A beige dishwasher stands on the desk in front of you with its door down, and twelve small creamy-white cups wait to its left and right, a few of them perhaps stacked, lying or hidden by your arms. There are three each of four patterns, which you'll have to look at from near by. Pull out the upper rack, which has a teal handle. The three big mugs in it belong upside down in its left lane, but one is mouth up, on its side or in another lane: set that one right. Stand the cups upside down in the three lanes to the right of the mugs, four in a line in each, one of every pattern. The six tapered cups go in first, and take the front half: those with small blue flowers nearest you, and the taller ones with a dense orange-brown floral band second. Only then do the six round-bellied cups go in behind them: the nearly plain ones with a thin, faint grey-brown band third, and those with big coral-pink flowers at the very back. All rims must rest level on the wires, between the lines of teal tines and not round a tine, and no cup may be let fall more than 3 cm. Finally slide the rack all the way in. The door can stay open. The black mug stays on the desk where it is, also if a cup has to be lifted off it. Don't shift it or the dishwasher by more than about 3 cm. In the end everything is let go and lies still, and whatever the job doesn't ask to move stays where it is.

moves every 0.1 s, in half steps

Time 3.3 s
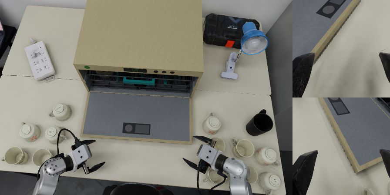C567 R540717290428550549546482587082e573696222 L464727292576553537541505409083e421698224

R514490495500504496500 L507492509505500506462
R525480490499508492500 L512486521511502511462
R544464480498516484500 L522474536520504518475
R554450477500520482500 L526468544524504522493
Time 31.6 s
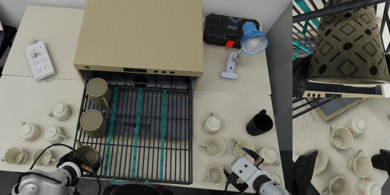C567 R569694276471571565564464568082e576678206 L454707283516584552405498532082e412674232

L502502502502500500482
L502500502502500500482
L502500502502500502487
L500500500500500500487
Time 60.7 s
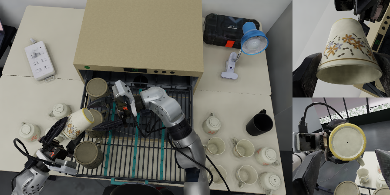C567 R467652296406493468467527591069e534668277 L461653298564483575540591487065e415685219

R475492488
R479492490
R482496496
R481494492
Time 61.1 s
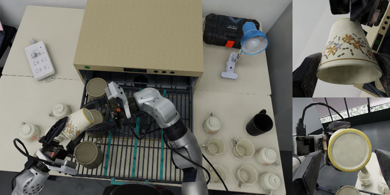C567 R463651295406494467467527590069e531668277 L461653298564483575540591487065e415685219

R481494492
R483494494
R483494490
R487494493
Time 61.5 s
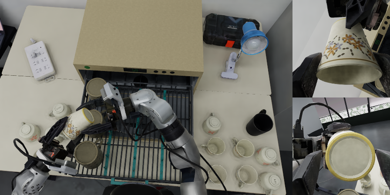C567 R460651294406494467467527590069e530668277 L461653298564483575540591487065e415685219

R491494495
R495494494500498500469
R496494496500500500469
R498494496500500500481
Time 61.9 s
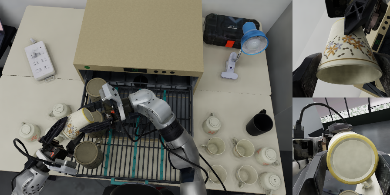C567 R460651294406494467466527590054e530668277 L461653298564483575540591487065e415685219

R498496498500500500485
R498496498500498500485
R498496498500498500485
hold
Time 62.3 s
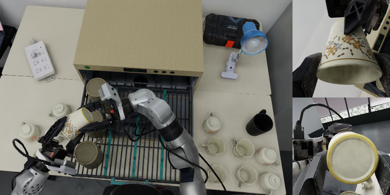C567 R460651294406494467466527590054e529667277 L461652298564482575541590487065e415685219

hold
hold
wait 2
L502502500498502502514
L502502500500502502511
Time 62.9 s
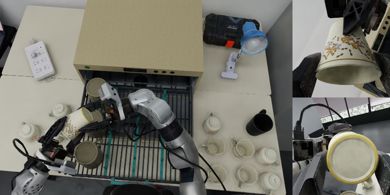C567 R459651293406494466466527590054e529667277 L461653298565483574539591486070e415685219

L502500500500500502508
L494498505
L492498505
L496498502
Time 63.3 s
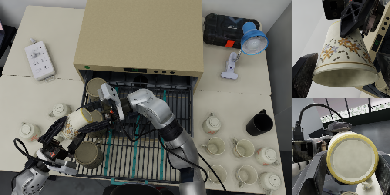C567 R459650293406494466466527590054e529667277 L462653298565483574539591486074e415685219

L491502493
L484504483
R511498505 L472508464
R521494510 L463510453
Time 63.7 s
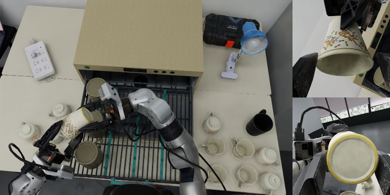C567 R460650294406494466466527590054e530667277 L458654295564483575540591487074e417687216

R536498519503502492490 L463512453497504510500
R544502522506504483490 L472512460494506521500
R559516525509506473490 L477516470491508531507
R569526524511506469490 L473520474489506535507
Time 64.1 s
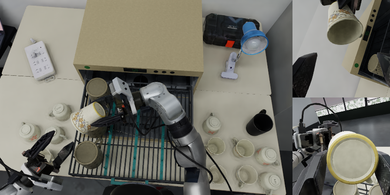C567 R469650298405505469471525592054e534663277 L453658289567496574527595481079e419687211

R554524517508504475490 L480514482491506527500
R553528511508502475490 L483514486492504525500
R559534508507500473490 L485516487492504525500
R569538511511502471490 L483520488490504525500
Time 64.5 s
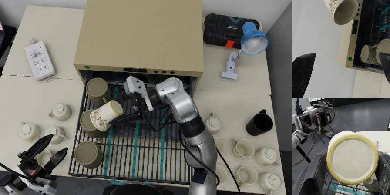C567 R480655300406520472477523594054e540660276 L449663287568512572510596475081e418685211

R569542503511502469490 L481522488491504527500
R568544500513500471490 L481524490491502527500
R572550499513500469490 L481526490491502527500
R570554497511500469490 L479530492489502529500
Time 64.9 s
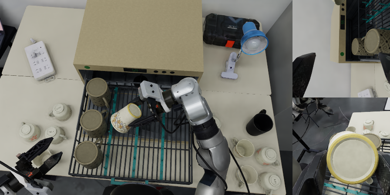C567 R492661300411539475481519596054e548659274 L446668285566527570494595469081e417682211

R572554495513500471490 L479532492489502529500
R569554491511498471490e550492475 L479532492489502529500
R544538494506498481490 L485522493494502519500
R539538490504498482490 L485522495494502519500
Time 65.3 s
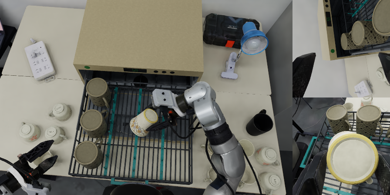C567 R503669299419554478484515597054e556658270 L442673284562540567480591464081e416680212

R547540487508496479490 L482528496492502523500
R563548490512500475490 L480534496489502527500
R563556488513498471490 L476540496487502531500
R561556486515496470490 L475544494487500531500
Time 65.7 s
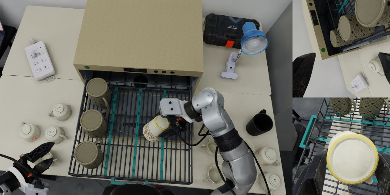C567 R513677297428567481483510598054e562657265 L439680283555554564465584460081e415679213

R555550491513498471490 L478540496489500529500
R555550491515500468490 L476546496487502531500
R557552491517500466490e527484465 L472552497485502534500
R548544493513500473490e521484470 L476542496489502527500
